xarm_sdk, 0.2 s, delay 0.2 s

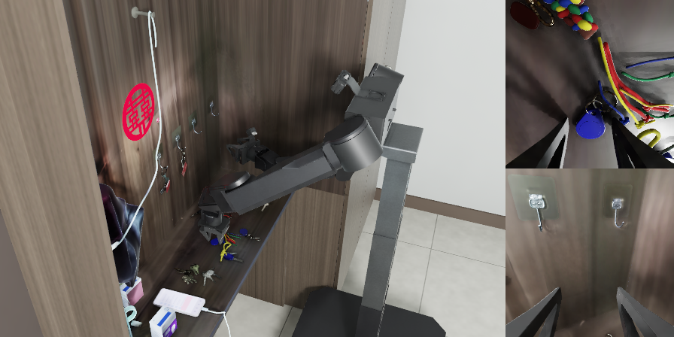R 517 -135 268, 94 -34 1, -34 -94 -1, 56. L 482 131 12, 1 -1 -100, -100 0 -1, 45. Camera -212 1463 1355, 31 -76 -56, -93 -38 0
right.set_servo_cartesian([516.8, -135.3, 268.0, -40.6, -89.3, -159.2])
right.set_gripper_position(477)
left.set_servo_cartesian([482.3, 131.1, 12.3, -179.6, -0.7, -89.8])
left.set_gripper_position(381)

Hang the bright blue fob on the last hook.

right.set_servo_cartesian([516.9, -135.1, 268.0, -45.6, -89.3, -154.2])
right.set_gripper_position(490)
left.set_servo_cartesian([482.8, 131.3, 12.3, -179.4, -0.2, -89.6])
left.set_gripper_position(0)
